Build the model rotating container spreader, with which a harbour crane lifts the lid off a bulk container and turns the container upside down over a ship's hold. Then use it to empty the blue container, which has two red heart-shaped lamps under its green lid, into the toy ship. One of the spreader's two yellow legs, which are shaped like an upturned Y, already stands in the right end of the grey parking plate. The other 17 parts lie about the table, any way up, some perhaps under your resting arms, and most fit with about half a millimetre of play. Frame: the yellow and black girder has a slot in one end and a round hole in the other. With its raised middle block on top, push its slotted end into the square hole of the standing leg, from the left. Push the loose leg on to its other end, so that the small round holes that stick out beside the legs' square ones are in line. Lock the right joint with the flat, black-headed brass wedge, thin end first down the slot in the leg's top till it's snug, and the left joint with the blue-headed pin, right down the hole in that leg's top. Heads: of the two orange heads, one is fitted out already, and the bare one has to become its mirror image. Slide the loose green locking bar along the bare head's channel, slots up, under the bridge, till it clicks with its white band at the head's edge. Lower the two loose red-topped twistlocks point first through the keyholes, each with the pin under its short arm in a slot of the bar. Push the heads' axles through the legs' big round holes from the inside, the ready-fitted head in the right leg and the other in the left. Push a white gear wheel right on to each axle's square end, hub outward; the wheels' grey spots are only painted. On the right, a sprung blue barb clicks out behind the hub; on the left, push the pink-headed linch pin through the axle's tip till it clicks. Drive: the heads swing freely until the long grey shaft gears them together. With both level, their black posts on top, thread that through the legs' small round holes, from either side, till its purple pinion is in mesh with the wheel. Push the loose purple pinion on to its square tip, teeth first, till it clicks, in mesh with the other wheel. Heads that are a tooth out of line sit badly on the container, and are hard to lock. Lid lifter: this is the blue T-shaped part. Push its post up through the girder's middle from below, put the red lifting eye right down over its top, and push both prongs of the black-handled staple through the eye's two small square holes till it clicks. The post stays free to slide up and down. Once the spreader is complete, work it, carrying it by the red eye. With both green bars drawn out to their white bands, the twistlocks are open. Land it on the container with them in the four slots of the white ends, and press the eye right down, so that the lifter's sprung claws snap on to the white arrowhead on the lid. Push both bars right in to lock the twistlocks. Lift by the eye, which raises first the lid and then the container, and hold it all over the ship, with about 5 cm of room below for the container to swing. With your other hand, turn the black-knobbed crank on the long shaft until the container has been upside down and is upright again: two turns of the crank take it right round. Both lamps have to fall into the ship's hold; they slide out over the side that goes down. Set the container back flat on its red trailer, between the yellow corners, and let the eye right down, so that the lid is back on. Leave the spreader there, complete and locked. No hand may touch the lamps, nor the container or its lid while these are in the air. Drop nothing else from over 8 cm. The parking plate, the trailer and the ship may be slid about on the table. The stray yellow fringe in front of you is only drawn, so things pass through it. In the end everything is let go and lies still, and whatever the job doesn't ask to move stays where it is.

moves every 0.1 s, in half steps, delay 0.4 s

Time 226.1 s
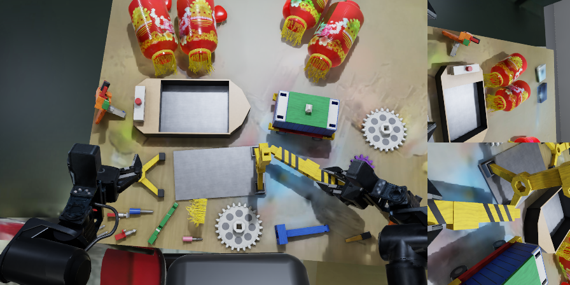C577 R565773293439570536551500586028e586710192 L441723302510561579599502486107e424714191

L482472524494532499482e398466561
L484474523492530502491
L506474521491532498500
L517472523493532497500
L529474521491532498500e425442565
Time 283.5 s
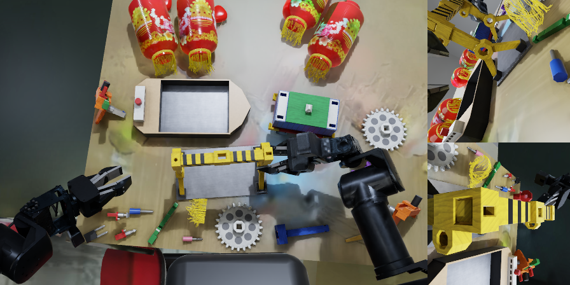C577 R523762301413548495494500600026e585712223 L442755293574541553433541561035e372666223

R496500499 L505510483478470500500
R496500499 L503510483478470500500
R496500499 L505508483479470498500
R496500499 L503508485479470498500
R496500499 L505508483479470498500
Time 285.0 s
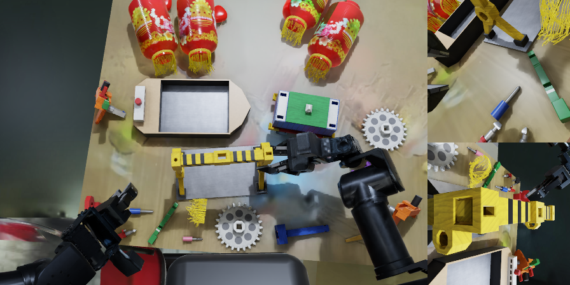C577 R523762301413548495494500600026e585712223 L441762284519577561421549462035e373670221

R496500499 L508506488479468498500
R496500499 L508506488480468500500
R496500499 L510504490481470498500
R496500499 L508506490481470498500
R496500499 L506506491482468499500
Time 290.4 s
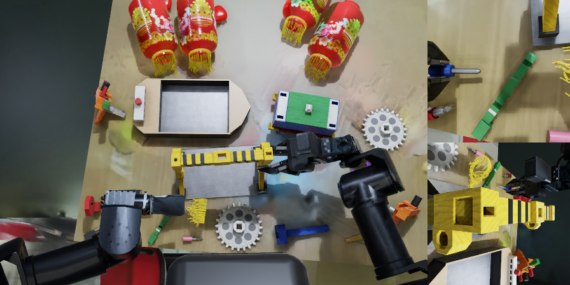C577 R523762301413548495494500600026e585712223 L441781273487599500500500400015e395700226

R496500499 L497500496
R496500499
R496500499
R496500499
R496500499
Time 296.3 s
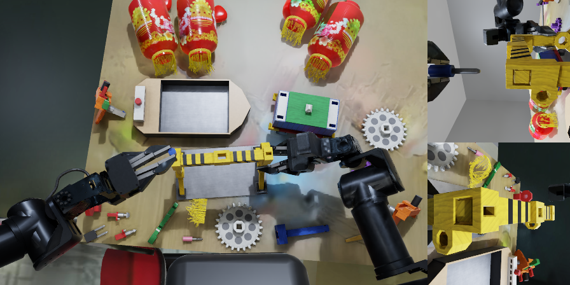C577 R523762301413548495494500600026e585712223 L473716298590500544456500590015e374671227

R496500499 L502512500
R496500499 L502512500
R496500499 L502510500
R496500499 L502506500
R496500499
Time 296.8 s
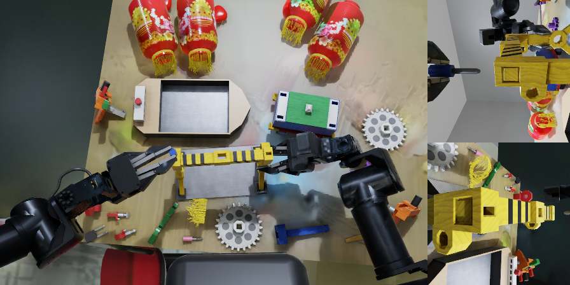C577 R523762301413548495494500600026e585712223 L473719298590499544456499590015e376673228

R496500499
R496500499
R496500499
R496500499
R496500499
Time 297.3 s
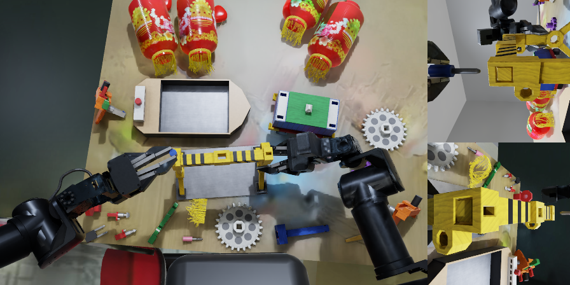C577 R523762301413548495494500600026e585712223 L474720298590499544456499590015e376675228

R496500499
R496500499
R496500499
R496500499
R496500499
R496500499
R496500499 L500506500
R496500499 L498512500
R496500499 L498514500
R496500499 L498510500
R496500499 L500508500
R496500499 L500508500
R496500499 L500508500
R496500499 L500506500
R496500499 L500506500
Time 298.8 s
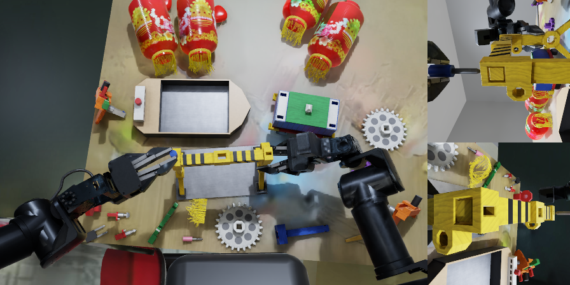C577 R523762301413548495494500600026e585712223 L473723298590499544456499590015e377676229

R496500499 L500506500
R496500499 L500504500
R496500499
R496500499
R496500499
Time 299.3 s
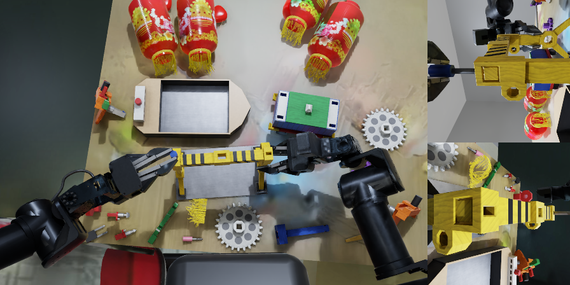C577 R523762301413548495494500600026e585712223 L473724298590499544456499590015e378677229

R496500499
R496500499
R496500499
R496500499
R496500499
R496500499
R496500499
R496500499
R496500499
R496500499 L500502498502500502490
R496500499 L500504498504500501490
R496500499 L500510500
R496500499 L500518500
R496500499 L500520500
R496500499 L500518500
R496500499 L500512500
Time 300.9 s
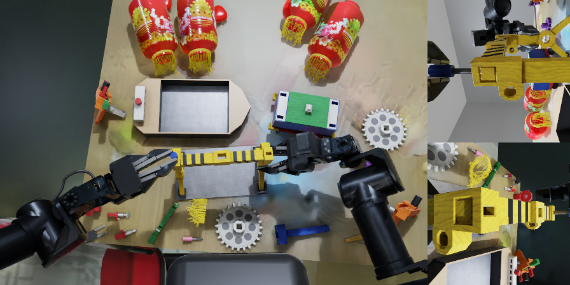C577 R523762301413548495494500600026e585712223 L473725298590499544456498590015e378678229

R496500499 L500510500
R496500499 L500510500
R496500499 L500512498
R496500499 L500508498
R496500499 L500508500
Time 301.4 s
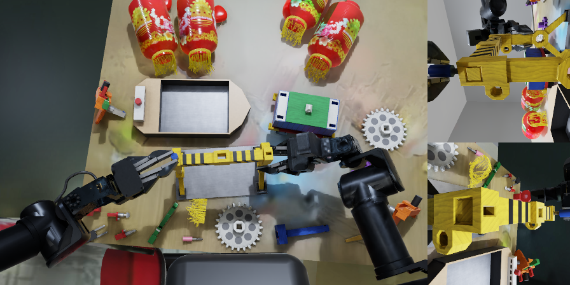C577 R523762301413548495494500600026e585712223 L473729298590499544456497590015e380681230

R496500499 L500506500
R496500499 L500508500
R496500499 L498510500
R496500499 L498510500
R496500499 L498510498
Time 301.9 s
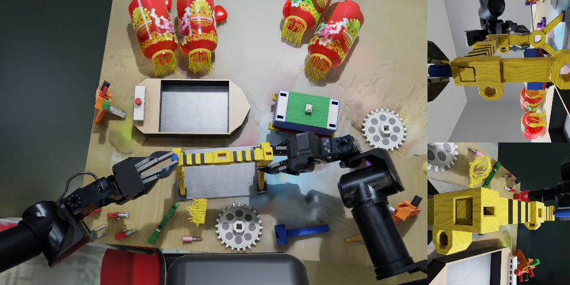C577 R523762301413548495494500600026e585712223 L474731298590499544456497590015e381682230

R496500499 L498510498
R496500499 L498510500
R496500499 L498510500
R496500499 L498510498
R496500499 L498510498
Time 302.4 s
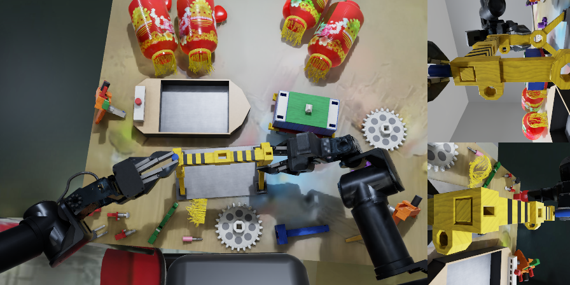C577 R523762301413549495494500600026e585712223 L474731298590498544456497590015e381683230

R496500499 L498510500
R496500499 L498510500
R496500499 L498510498
R496500499 L498508498
R496500499 L498510500
R496500499 L498510500
R496500499 L498510500
R496500499 L498512500494500503490
R496500499 L498512500493500503490
R496500499 L498512500494500503490
R496500499 L498508498
R496500499 L500510498
R496500499 L500508498
R496500499 L498508498
R496500499 L498508498
R496500499 L498508498
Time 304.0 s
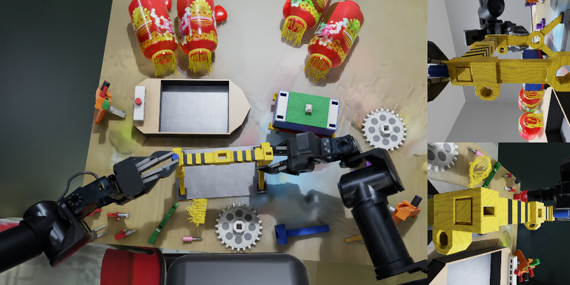C577 R523762301413549495494500600026e585712223 L474732298590499544456499590015e381683230

R496500499 L498508498
R496500499 L498508498
R496500499 L500508498
R496500499 L500508498
R496500499 L498508498
R496500499 L498508498
R496500499 L498508498
R496500499 L498508498
R496500499 L498508498
R498502498 L500504498
R500504500 L500500500500500500490
R500504500500500500516 L500500500500500500516
R498504500500500500516 L500502500500500500516
R498502498500500500514 L500502500500500500513
R493496497
R493494497
R493494497 L500496500
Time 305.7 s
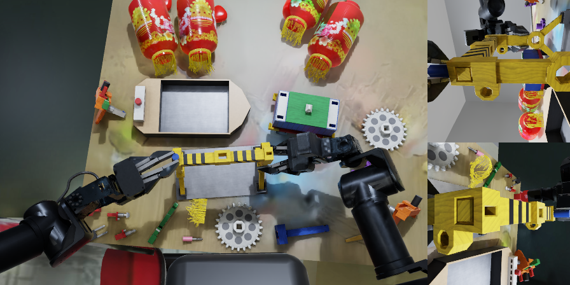C577 R523763302413549495494500600031e585712223 L474732298590499544456499590021e381683230

R493494497 L500496500
R504490497 L491496494
R512484498 L482496489
R513488502 L482500491
R513488502 L484500493
R512486500 L482498493
R515486501 L480498494
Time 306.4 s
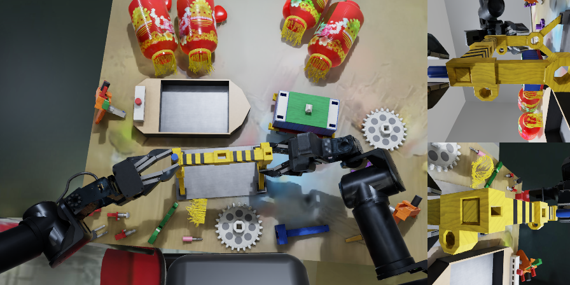C577 R524762301413549495494500600040e586712223 L473732298590499544456499590029e381682230

R512488500 L482498493
R510488500 L484500493
R508488500 L485500495
R506490499 L487498496
R506492499 L489498496
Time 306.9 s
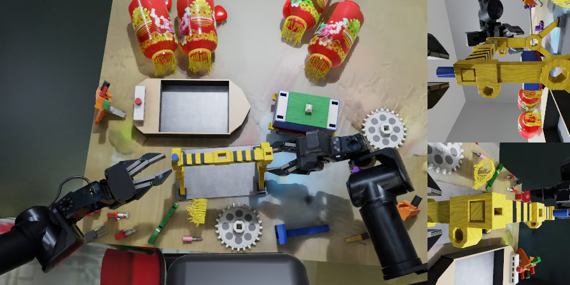C577 R528760302413549495494500600040e588711223 L469732296590499544456499590029e379681228

R506492499 L489498496
R506492499 L489498496
R504492499 L489498498
R504492499 L491498498
R502492500 L491498498
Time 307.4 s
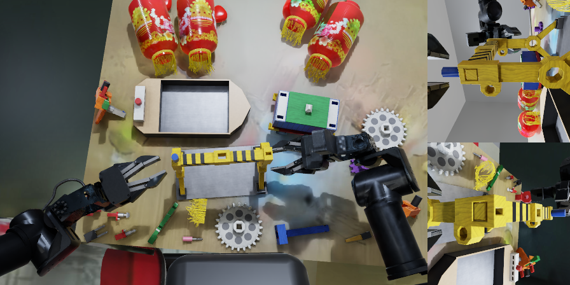C577 R531759302413549495494500600040e589710223 L466732294590499544456499590029e379680227

R502492500 L491498498
R502492500 L491498498
R504492499 L491498498
R504492499 L492498500
R502492498 L494498499
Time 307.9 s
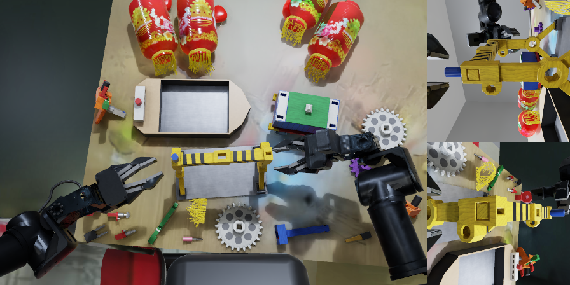C577 R533758302413549495494500600040e590710222 L464732293590499544456499590029e378679227

R502494498 L493498497
R502494498 L491498498
R502492500 L491500498
R502492500 L492498500
R502494500 L494498499
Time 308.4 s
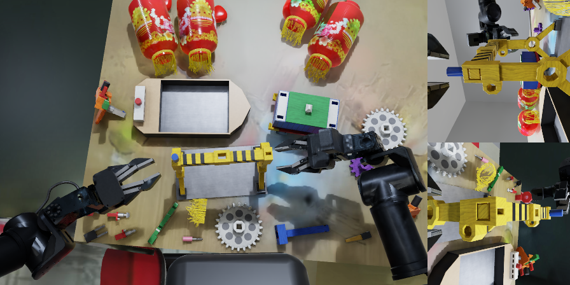C577 R534757302413549495494500600040e591709222 L463732293590499544456499590029e378679226

R500494500 L496498499
R498496498
R498496498
R498496498
R496496499
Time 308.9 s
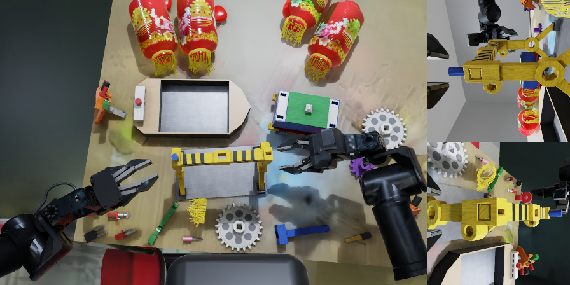C577 R535756302413549495494500600040e591709222 L462733292590499544456499590029e377678226

R496496499
R498496498
R498496498
R498496500
R498498500
hold
R496496501
R496496501
R496496501
R507504495500500498500e505500493
R538524476500504488500e517494470
R582550449501508475500e535486440
R619566420501508463500e553474414
R647570394501504453500e564456400
R660560381502498445500e570440397
R661542375501490443500e571424403
R648520380501482443500e567412416
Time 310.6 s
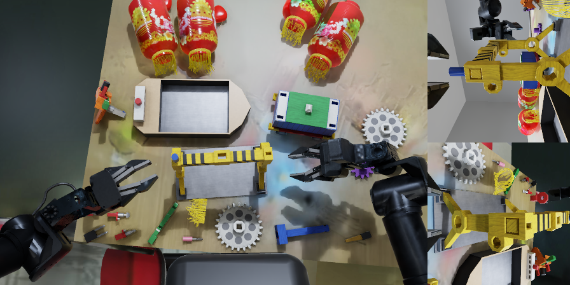C577 R546762296420560499498499600040e596706215 L461732292590499544456499590029e377678226

R628504394502476447500e560406433
R599490412501472455500e552410453
R572486431501470465500e543420471
R545486450501474475500e531438484
R525490469499484486500e517462493
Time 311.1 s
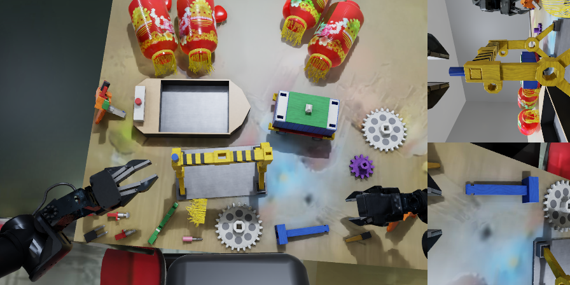C577 R585773271458591498490497599040e612691194 L461732292590499544456499590029e377678226

R505496485499492496500e507484497
R499500494
hold
hold
hold
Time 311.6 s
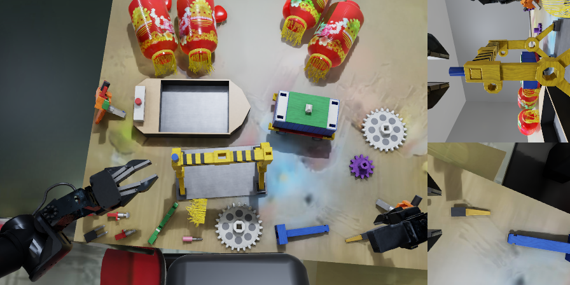C577 R599770259482598495471500596040e621676188 L461732292590499544456499590029e377678226

hold
R496512501500500500495
R496524499500500500495
R494528499
R494526501
R494528501
R494528501
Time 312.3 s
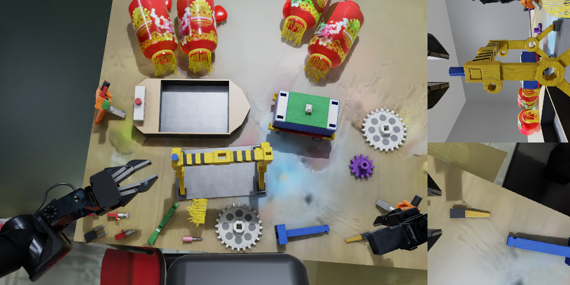C577 R599771258482598495470499595039e621675188 L461732292590499544456499590029e377678226

R492528502
R492528502
R494520501
R494522499
R492526502
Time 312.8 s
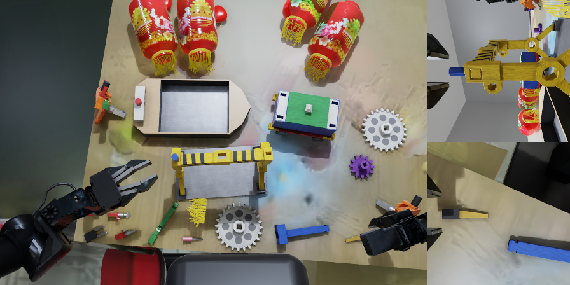C577 R598779258482598495470500595036e620679190 L461732292590499544456499590029e377678226

R492520500
R494512503
R496510501
R494510501
R494510501
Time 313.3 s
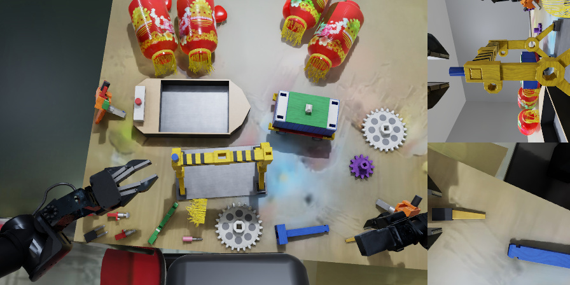C577 R597785257482598495470500595036e618682191 L461732292590499544456499590029e377678226

R496506501500500502464
R498504500500500502464
R498502500500500500476
R498500500500500500485
R498500500500500500485
